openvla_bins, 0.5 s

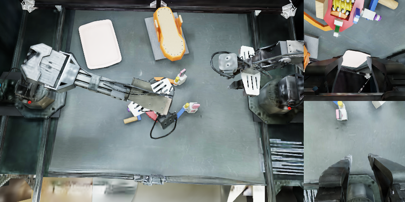R 258 -62 787, -33 26 91, 2 -96 28, 27. L -40 -41 821, -32 -20 92, -79 59 -15, 45. Camera 937, 1 -28 -96

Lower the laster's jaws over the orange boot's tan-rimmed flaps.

128 128 128 128 128 128 101 179 137 130 153 128 190 166
